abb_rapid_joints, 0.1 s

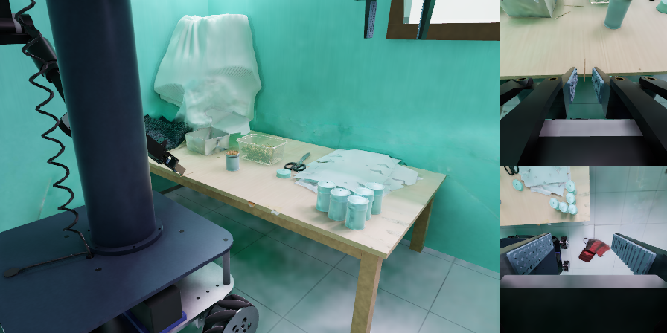R joints 14 -8 -114 94 102 16, 316 -492 444, 3 2 -100, 2 -100 -1, 84. L joints 89 74 -71 48 67 -117, 270 149 32, 71 3 -71, 4 -100 0, 24. Camera -319 -758 452, 67 65 -36, 70 -72 0
T_ROB_R: MoveAbsJ [14.1,-8.3,-114.4,94.3,101.7,16.1], vmax, fine, tool0;
T_ROB_R: g_MoveTo 84.4;
T_ROB_L: MoveAbsJ [88.5,73.8,-71.5,48.4,67.2,-116.8], vmax, fine, tool0;
T_ROB_L: g_MoveTo 23.7;

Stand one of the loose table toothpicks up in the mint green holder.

T_ROB_L: MoveAbsJ [88.3,73.7,-71.0,48.4,66.5,-116.8], vmax, fine, tool0;
T_ROB_L: g_MoveTo 14.4;
